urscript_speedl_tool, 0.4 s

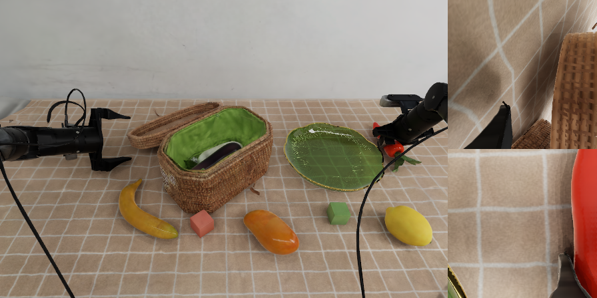R 460 499 576, 1 91 41, 100 0 -1, 34. L -247 452 534, 61 47 64, 4 -82 57, 97. Camera 516, 1 67 74, 100 -1 0

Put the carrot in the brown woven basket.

speedl(in_tool([0.009, 0.000, -0.040, 0.00, 0.00, 0.00]), a=5) # right
rq_move(255) # right
speedl(in_tool([0.000, 0.000, 0.000, 0.00, 0.00, 0.00]), a=5) # left
rq_move(5) # left
